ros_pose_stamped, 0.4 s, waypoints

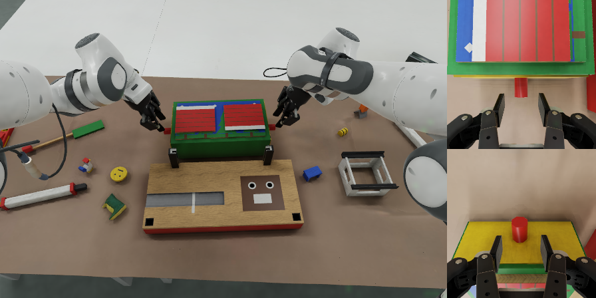R 646 -172 87, -3 36 -93, -100 -9 0, 47. L 614 222 86, 3 -36 -93, -100 -8 0, 49. Camera -2 -10 827, 57 2 -82, 4 -100 0
right_pose: {position: {x: 0.6461, y: -0.1717, z: 0.0867}, orientation: {x: -0.724, y: 0.665, z: 0.135, w: 0.122}}
right_gripper: {position: 0.0475}
left_pose: {position: {x: 0.6142, y: 0.2221, z: 0.0860}, orientation: {x: 0.724, y: -0.665, z: 0.135, w: 0.126}}
left_gripper: {position: 0.0486}

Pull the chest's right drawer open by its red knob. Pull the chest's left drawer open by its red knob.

right_pose: {position: {x: 0.6464, y: -0.1579, z: 0.0503}, orientation: {x: -0.724, y: 0.665, z: 0.135, w: 0.123}}
right_gripper: {position: 0.0476}
left_pose: {position: {x: 0.6155, y: 0.2101, z: 0.0492}, orientation: {x: 0.724, y: -0.665, z: 0.135, w: 0.126}}
left_gripper: {position: 0.0482}
